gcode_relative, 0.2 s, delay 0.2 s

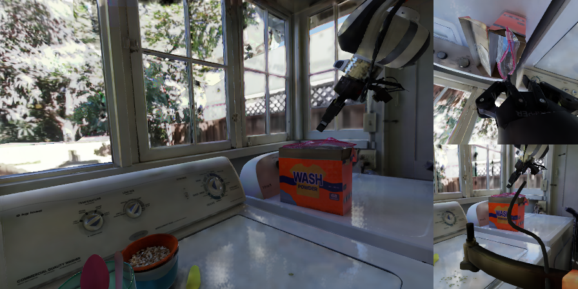R 686 -289 292, 58 1 -81, -25 95 -17, 36. Camera 358 427 310, 78 -62 -8, -62 -78 -6

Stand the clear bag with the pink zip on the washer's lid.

G91 G1 X3.4 Y-0.8 Z-7.2 A0.0 B0.0 C0.0 S36.0
